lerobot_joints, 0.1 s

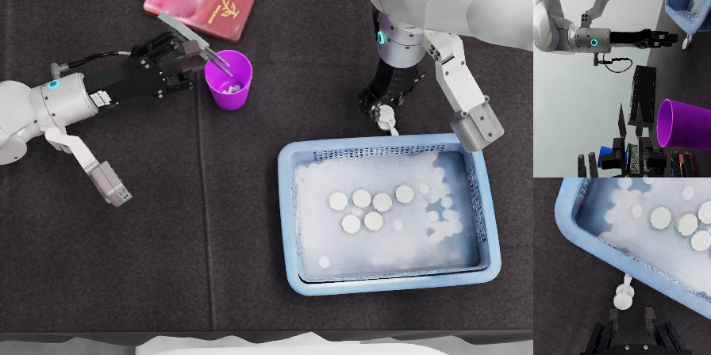R joints 96 26 -124 -73 -57 -68 14, 439 -170 52, -11 -6 -99, -58 81 2, 33. L joints -51 44 91 -63 42 -40 49, 475 86 122, 35 -93 7, -13 -12 -98, 26. Camera 132 8 846, 25 -2 -97, 0 -100 2
{"right_j1.pos": 96.0, "right_j2.pos": 26.3, "right_j3.pos": -124.0, "right_j4.pos": -72.8, "right_j5.pos": -57.3, "right_j6.pos": -68.0, "right_j7.pos": 13.6, "right_grip.pos": 45, "left_j1.pos": -51.3, "left_j2.pos": 43.9, "left_j3.pos": 91.1, "left_j4.pos": -63.5, "left_j5.pos": 41.7, "left_j6.pos": -40.2, "left_j7.pos": 48.7, "left_grip.pos": 36}

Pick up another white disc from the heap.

{"right_j1.pos": 98.8, "right_j2.pos": 27.9, "right_j3.pos": -127.0, "right_j4.pos": -78.0, "right_j5.pos": -71.5, "right_j6.pos": -63.3, "right_j7.pos": 0.9, "right_grip.pos": 46, "left_j1.pos": -51.3, "left_j2.pos": 43.9, "left_j3.pos": 91.1, "left_j4.pos": -63.5, "left_j5.pos": 41.7, "left_j6.pos": -40.2, "left_j7.pos": 48.7, "left_grip.pos": 34}
